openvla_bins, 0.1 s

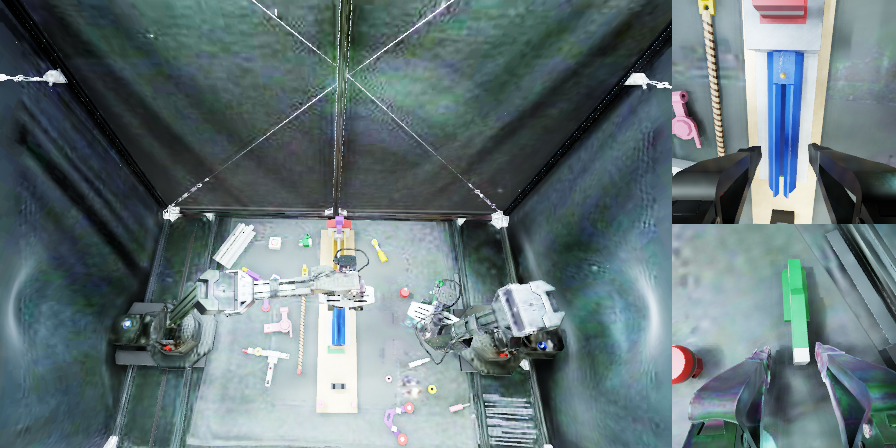R 310 257 1201, 23 -27 93, 93 35 -13, 32. L 16 244 1099, -11 43 90, 99 3 11, 40. Camera 1216, 2 -45 -89

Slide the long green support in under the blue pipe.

128 128 129 128 128 128 131 128 128 128 128 128 128 169
